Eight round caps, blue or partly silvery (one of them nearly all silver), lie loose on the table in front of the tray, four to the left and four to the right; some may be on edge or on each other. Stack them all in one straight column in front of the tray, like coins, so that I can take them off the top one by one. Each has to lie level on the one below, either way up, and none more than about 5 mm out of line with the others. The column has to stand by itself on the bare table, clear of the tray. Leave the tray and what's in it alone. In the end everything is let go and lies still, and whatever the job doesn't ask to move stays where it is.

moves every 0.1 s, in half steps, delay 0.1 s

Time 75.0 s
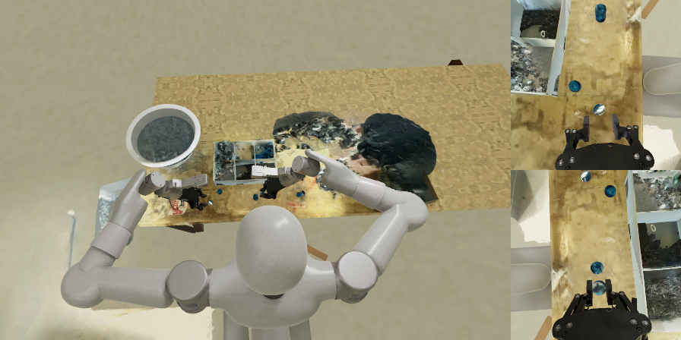C562 R503779369444583498497500600019e611725332 L446782363556583509517499402033e381720284

R488500499 L507510501
R477500498 L513520505
R477500498 L516522501
R477506498 L515522500
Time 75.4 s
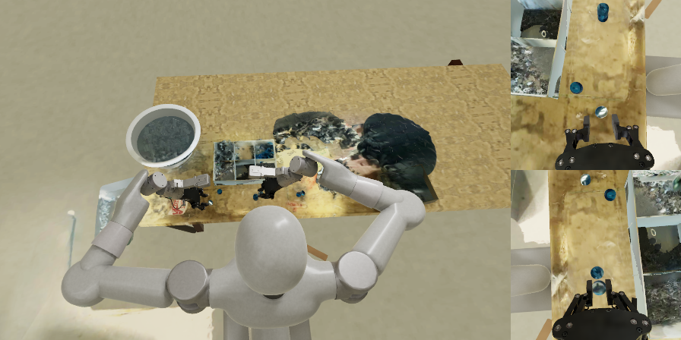C562 R500779369444583499497500600019e609726334 L447784364556583510518500402033e381720285

R475510498 L517524499
R479512497 L516522497
R486512498 L514518496
R495510498e495494504 L508514498
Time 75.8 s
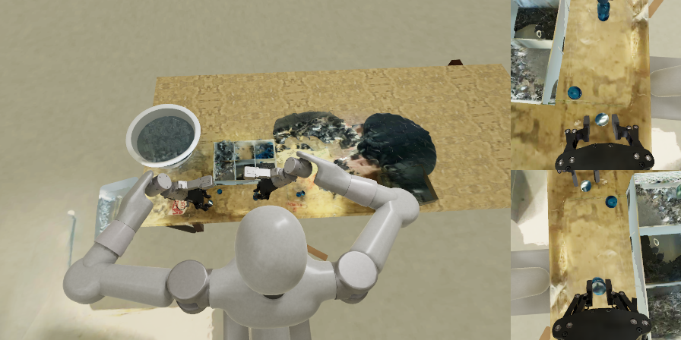C562 R496780368444583499497499600019e606727336 L450787364556583510518500402033e382721286

R499510498e499490503 L507510497
R503504501500500500515 L504506498500500500477
R503500501500500500515 L504504498500500500477
R501500502500500500512 L503502496500500500485
